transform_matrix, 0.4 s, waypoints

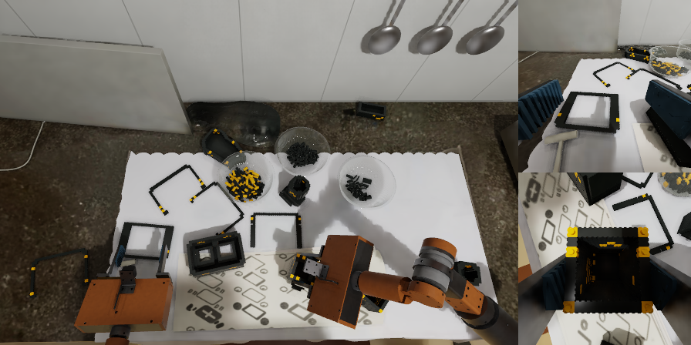R 427 35 93, 18 47 -87, 93 -35 0, 54. L 466 403 113, 93 2 -38, 2 -100 -3, 88. Camera 376 146 798, 38 -1 -92, 0 -100 1
right matrix: 0.305 0.935 0.181 0.427 0.810 -0.355 0.467 0.035 0.501 0.005 -0.866 0.093; gripper: 0.054
left matrix: 0.377 0.016 0.926 0.466 -0.019 -1.000 0.025 0.403 0.926 -0.027 -0.376 0.113; gripper: 0.088

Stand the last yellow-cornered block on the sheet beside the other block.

right matrix: 0.360 0.909 0.209 0.435 0.784 -0.416 0.461 -0.014 0.506 -0.002 -0.863 0.092; gripper: 0.013
left matrix: 0.377 0.016 0.926 0.466 -0.019 -1.000 0.025 0.403 0.926 -0.027 -0.377 0.112
